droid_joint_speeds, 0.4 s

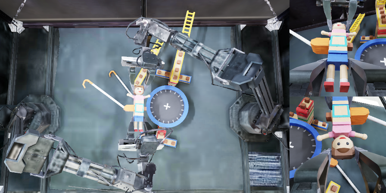R joints -35 43 -32 59 106 -128, 111 20 159, -89 15 -44, 4 97 26, 35. L joints -23 36 -18 55 107 -105, -5 22 165, 90 10 -41, 0 -97 -24, 30. Camera 0 -7 853, 11 1 -99, 0 -100 -1

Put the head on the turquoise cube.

[-0.05, 0.00, 0.00, -0.03, -0.01, -0.02, 1.00, -0.04, 0.01, -0.01, -0.02, 0.01, -0.01, 1.00]
